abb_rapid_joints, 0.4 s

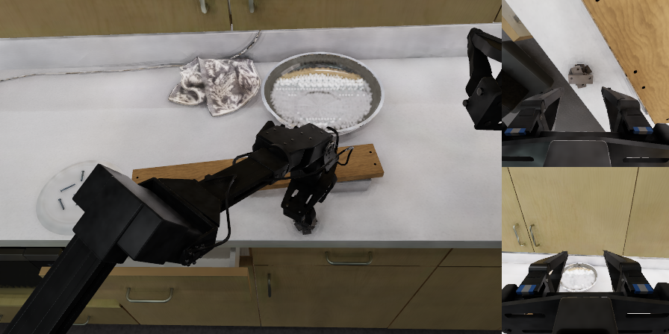R joints -1 -54 66 1 -16 -2, 295 -304 483, 100 -5 7, -5 -100 1, 65. L joints -49 65 -43 1 66 -100, 375 -151 55, 1 -1 -100, 77 -64 2, 65. Camera -6 -18 715, 61 -3 -79, -13 -99 -6
T_ROB_R: MoveAbsJ [-1.0,-54.0,66.4,1.1,-16.0,-1.9], vmax, fine, tool0;
T_ROB_R: g_MoveTo 65.2;
T_ROB_L: MoveAbsJ [-48.6,65.0,-42.8,0.7,66.1,-99.9], vmax, fine, tool0;
T_ROB_L: g_MoveTo 65.2;

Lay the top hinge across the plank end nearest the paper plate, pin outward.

T_ROB_L: MoveAbsJ [-47.9,66.7,-42.8,0.6,65.3,-99.6], vmax, fine, tool0;
